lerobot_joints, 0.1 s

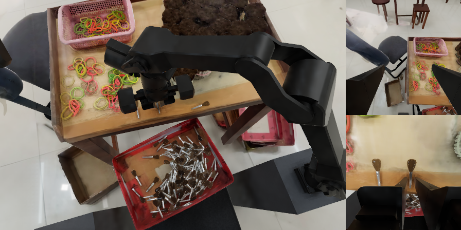R joints 48 132 104 -62 -1 48, 295 18 16, -1 1 -100, -1 -100 -1, 13. L joints 0 71 74 -44 -1 -1, 355 312 289, 76 1 -65, 2 -100 1, 85. Camera 51 42 577, 34 -9 -94, -27 -96 0
{"right_j1.pos": 47.6, "right_j2.pos": 132.0, "right_j3.pos": 104.2, "right_j4.pos": -62.1, "right_j5.pos": -0.7, "right_j6.pos": 48.0, "right_grip.pos": 15, "left_j1.pos": -0.1, "left_j2.pos": 70.6, "left_j3.pos": 74.4, "left_j4.pos": -44.1, "left_j5.pos": -0.7, "left_j6.pos": -0.9, "left_grip.pos": 99}

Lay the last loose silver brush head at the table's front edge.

{"right_j1.pos": 47.6, "right_j2.pos": 131.6, "right_j3.pos": 105.0, "right_j4.pos": -63.4, "right_j5.pos": -0.7, "right_j6.pos": 48.0, "right_grip.pos": 16, "left_j1.pos": -0.1, "left_j2.pos": 70.6, "left_j3.pos": 74.4, "left_j4.pos": -44.1, "left_j5.pos": -0.7, "left_j6.pos": -0.9, "left_grip.pos": 100}
